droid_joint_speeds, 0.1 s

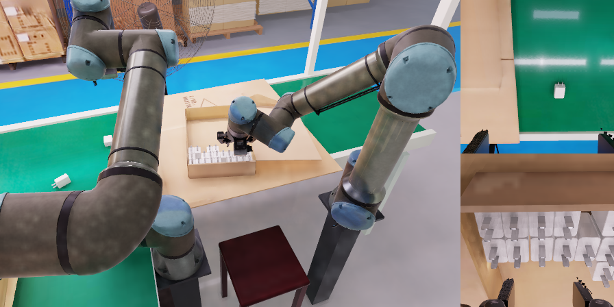R joints 135 -92 135 -151 -117 56, 305 12 133, 52 -12 -84, 25 97 2, 52. L joints 74 -126 112 -103 -82 -14, 372 377 417, 47 2 -88, -1 100 2, 88. Camera -547 330 906, 70 -24 -67, -32 -95 1

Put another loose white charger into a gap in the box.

[-0.01, -0.03, -0.03, 0.06, 0.01, -0.01, 0.34, 0.00, 0.00, 0.00, 0.00, 0.00, 0.00, 0.00]
